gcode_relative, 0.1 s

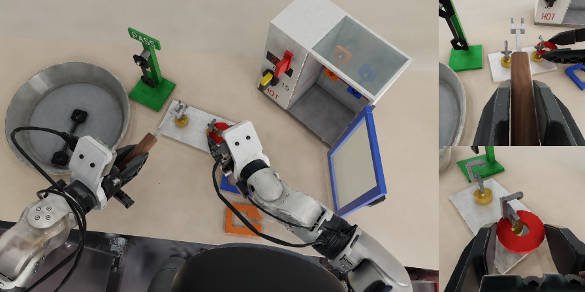R 330 78 37, 67 60 -44, 67 -74 1, 44. L 243 200 110, 81 -40 -42, -44 -90 0, 18. Camera 72 32 681, 34 7 -94, 19 -98 0

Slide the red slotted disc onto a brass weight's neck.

T1 G91 G1 X0.6 Y1.8 Z-0.4 A0.0 B0.0 C0.0 S0.0
T2 G91 G1 X0.0 Y0.0 Z0.0 A0.0 B0.0 C0.0 S0.0
